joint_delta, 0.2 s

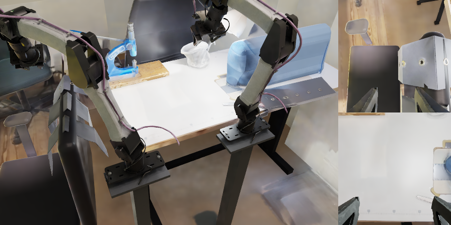R joints 15 76 90 -80 6 14, 275 -175 297, 43 0 -90, -1 -100 -1, 72. L joints 39 112 123 -77 22 43, 383 457 279, 52 -6 -85, -16 -99 -2, 36. Camera -612 381 802, 69 -32 -65, -41 -91 0

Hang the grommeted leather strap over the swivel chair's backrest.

R500500500500500500501 L500478489465495491501
